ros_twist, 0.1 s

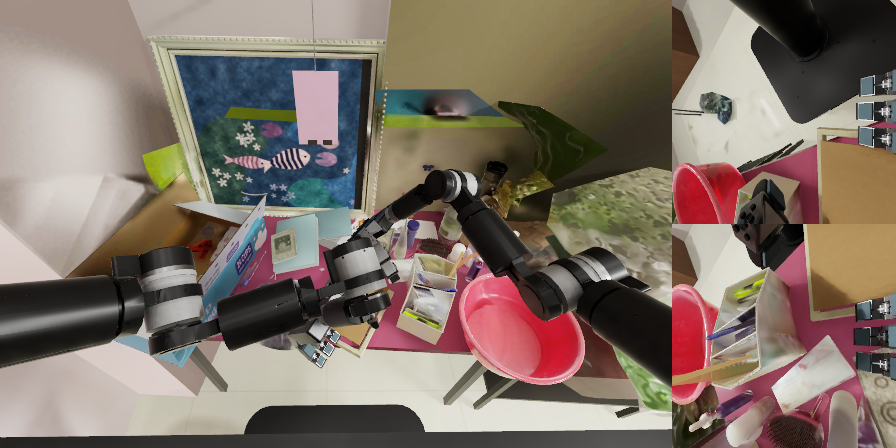R 530 -149 121, -57 -61 -55, -71 3 70, 114, tips -111 -40 144, -160 -172 130, -135 -195 131, -108 -213 123. L 357 -54 123, -30 -79 -53, -28 61 -74, 114, tips -111 42 144, -160 174 129, -134 195 129, -109 215 122. Base. Camera 43 0 842, 68 -1 -74, -1 -100 0

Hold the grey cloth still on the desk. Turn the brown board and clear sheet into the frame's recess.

right_twist: {linear: {x: 0.004, y: -0.004, z: -0.002}, angular: {x: 0.00, y: 0.01, z: 0.03}}
right_gripper: {position: 0.114}
right_thumb: {thumb_x: 0.000, thumb_y: 0.000, thumb_z: 0.000}
right_index: {index_x: 0.000, index_y: 0.000, index_z: 0.000}
right_middle: {middle_x: 0.000, middle_y: 0.000, middle_z: 0.000}
right_ring: {ring_x: 0.000, ring_y: 0.000, ring_z: 0.000}
left_twist: {linear: {x: 0.001, y: -0.007, z: -0.002}, angular: {x: 0.00, y: 0.00, z: 0.00}}
left_gripper: {position: 0.114}
left_thumb: {thumb_x: 0.000, thumb_y: 0.000, thumb_z: 0.000}
left_index: {index_x: 0.000, index_y: 0.000, index_z: 0.000}
left_middle: {middle_x: 0.000, middle_y: 0.000, middle_z: 0.000}
left_ring: {ring_x: 0.000, ring_y: 0.000, ring_z: 0.000}
cmd_vel: {linear: {x: 0.000, y: 0.000}, angular: {z: 0.00}}
